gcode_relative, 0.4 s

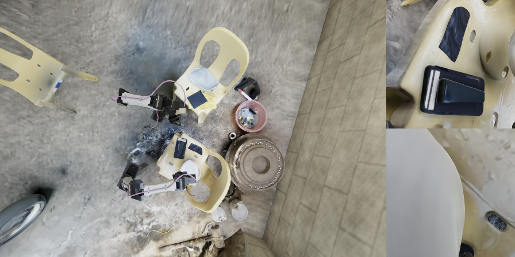R 345 -95 175, -4 -7 -100, -80 -60 7, 8. L 173 256 235, 67 -31 -68, 34 -69 64, 59. Camera 309 198 1494, -2 4 -100, 90 43 0

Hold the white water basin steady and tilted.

T1 G91 G1 X-0.1 Y0.0 Z0.6 A0.0 B0.0 C0.0 S0.0
T2 G91 G1 X0.0 Y0.0 Z0.0 A-0.2 B0.0 C-0.4 S59.9
